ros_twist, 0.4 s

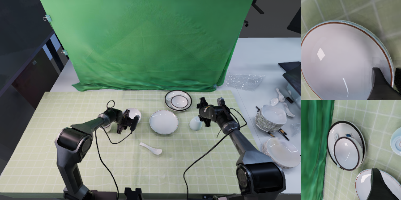R 403 -237 179, 59 8 -80, -77 -23 -59, 37. L 388 167 36, 32 -10 -94, -89 30 -34, 21. Camera -104 -9 875, 63 4 -77, 6 -100 -1

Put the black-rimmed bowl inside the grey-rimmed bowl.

right_twist: {linear: {x: 0.111, y: 0.074, z: -0.040}, angular: {x: 0.01, y: 0.32, z: 0.02}}
right_gripper: {position: 0.036}
left_twist: {linear: {x: -0.003, y: 0.003, z: -0.002}, angular: {x: -0.02, y: 0.02, z: 0.02}}
left_gripper: {position: 0.000}
